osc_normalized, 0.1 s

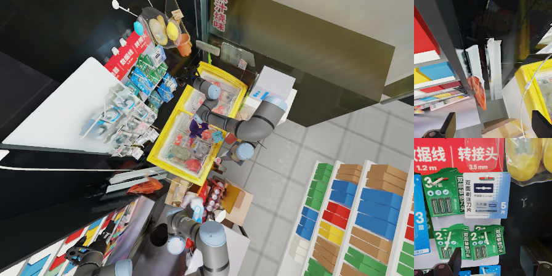R 679 -495 569, 97 1 -23, 1 -100 0, 70. L 375 442 594, 46 -3 -89, -1 -100 3, 87. Camera 172 -158 1378, 11 -13 -99, -79 -62 0

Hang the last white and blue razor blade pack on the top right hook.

[0.000, 0.000, 0.000, 0.000, 0.000, 0.000, -0.60, 0.000, 0.000, 0.000, 0.000, 0.000, 0.000, -0.99]
